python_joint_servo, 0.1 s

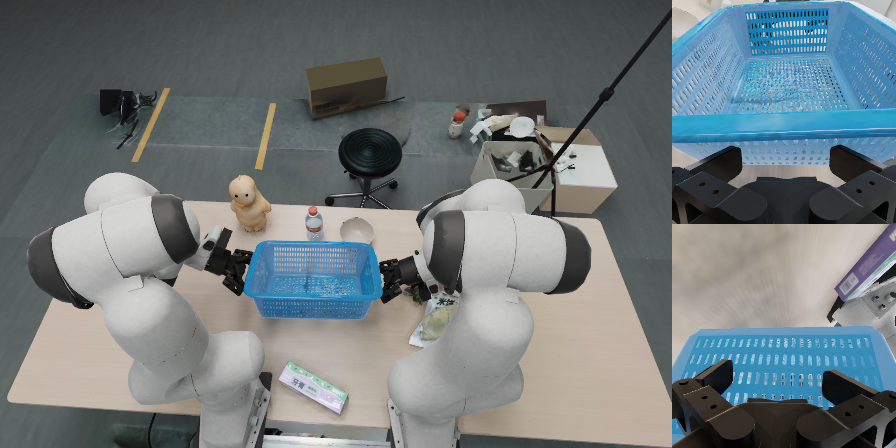R joints 9 6 -15 -157 65 109 4, 289 -94 128, -19 87 -45, -87 6 48, 85. L joints 16 5 10 -153 -47 103 87, 286 207 146, -17 -86 -48, -89 -7 45, 85. Camera -158 -36 1143, 54 4 -84, 5 -100 -1
right.servo_j([0.157, 0.111, -0.260, -2.737, 1.138, 1.902, 0.071])
right.gripper.move(0.085)
left.servo_j([0.275, 0.082, 0.179, -2.678, -0.822, 1.805, 1.515])
left.gripper.move(0.085)

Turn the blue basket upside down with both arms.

right.servo_j([0.142, 0.195, -0.253, -2.666, 1.123, 1.649, 0.368])
left.servo_j([0.274, 0.230, 0.170, -2.591, -0.833, 1.568, 1.234])
